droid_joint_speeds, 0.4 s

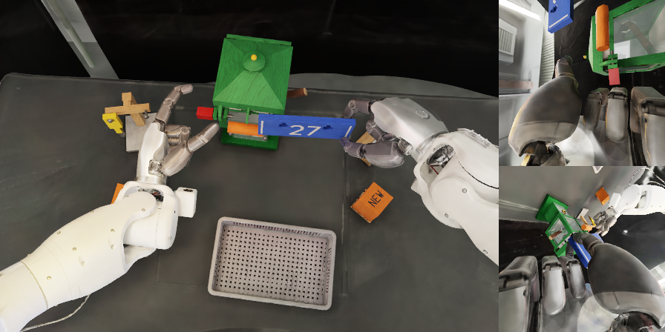R joints 115 -59 -33 101 -57 -5 -9, 517 -138 249, 10 60 -80, -99 12 -4, 8, tips -42 -85 194, -41 -100 193, -25 -77 96, -5 -80 91, 13 -87 82. L joints 65 -42 -4 86 1 -38 36, 564 94 214, 52 -84 15, 82 44 -37, 94, tips -59 45 197, -62 156 196, -25 77 98, -4 79 93, 14 85 83. Camera 237 13 950, 30 0 -95, 1 -100 0

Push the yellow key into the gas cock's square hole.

[0.00, 0.00, 0.00, 0.00, 0.00, 0.00, 0.00, 1.00, 0.000, 0.000, 0.000, 0.000, 0.000, 0.000, 0.000, 0.000, 0.000, 0.000, 0.000, 0.000, 0.000, 0.000, 0.000, -0.22, -0.01, 0.31, 0.08, 0.60, 0.15, -0.08, 0.00, 0.000, 0.000, 0.000, 0.000, 0.000, 0.000, 0.000, 0.000, 0.000, 0.000, 0.000, 0.000, 0.000, 0.000, 0.000]
